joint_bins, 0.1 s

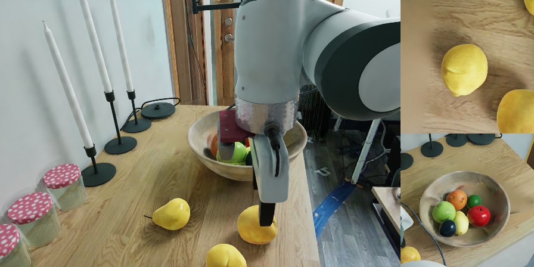R joints 1 -9 5 -128 -1 120 46, 495 50 145, -1 0 -100, 9 -100 0, 78. Camera 526 432 510, 15 -85 -51, -99 -14 -7

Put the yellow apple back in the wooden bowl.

127 125 128 125 128 128 131 254
